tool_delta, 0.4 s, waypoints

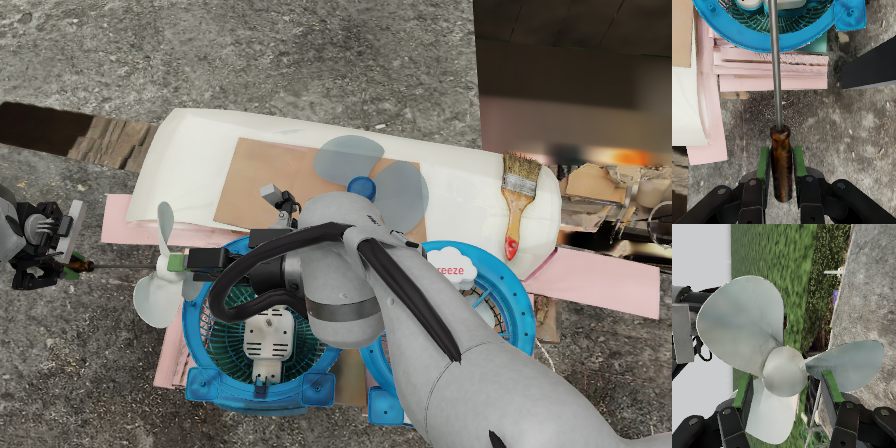R -210 924 332, -94 31 13, 33 94 10, 59. L -397 977 356, 30 95 -3, -12 0 -99, 19. Camera 1261, 0 92 40, 100 0 0

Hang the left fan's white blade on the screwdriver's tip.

R490497476500498500499 L500500500500500500481
